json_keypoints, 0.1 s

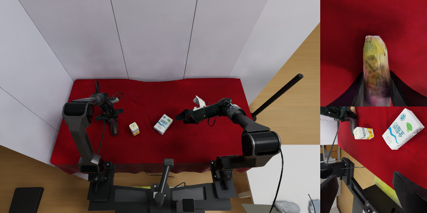R 213 -114 212, 2 82 -57, 16 -57 -81, 77. L 306 286 25, -11 -5 -99, 33 -95 2, 31. Camera -186 2 1013, 51 -1 -86, -2 -100 0
{"right": {"points": [210.4, -212.3, 280.7, 205.6, -86.3, 251.0, 220.8, -141.9, 172.4]}, "left": {"points": [318.9, 292.5, 143.9, 314.5, 261.9, 25.2, 297.9, 310.1, 24.3]}}

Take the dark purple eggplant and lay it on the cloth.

{"right": {"points": [210.3, -212.3, 280.5, 205.4, -86.0, 251.2, 220.7, -142.1, 171.9]}, "left": {"points": [318.0, 292.3, 136.2, 308.3, 277.1, 17.1, 301.7, 295.9, 16.9]}}
